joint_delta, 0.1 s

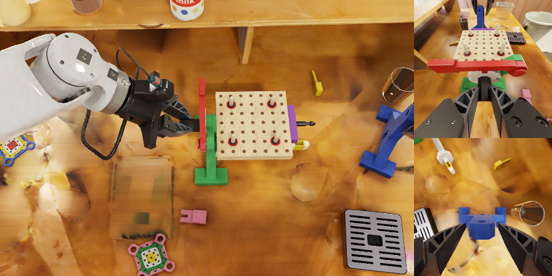R joints 48 -48 -95 -87 78 5 44, 422 -388 121, 12 22 -97, 87 -49 -1, 64. L joints -7 -40 28 -92 -59 9 -46, 423 64 128, -2 -69 -72, -100 2 1, 24. Camera 94 39 784, 42 -1 -91, -4 -100 0

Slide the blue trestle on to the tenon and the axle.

R489498507502503501495499 L500500500500500500500476
